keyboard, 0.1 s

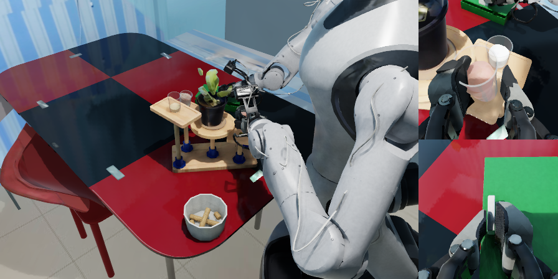R 45 780 1267, -88 43 20, 27 11 96, 9. L 117 634 895, -16 33 93, 98 -6 19, 30. Camera 851, 0 63 78, 100 0 0

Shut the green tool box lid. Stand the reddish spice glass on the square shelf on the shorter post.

R> f4 s1 i2 x9 L> w2 x6
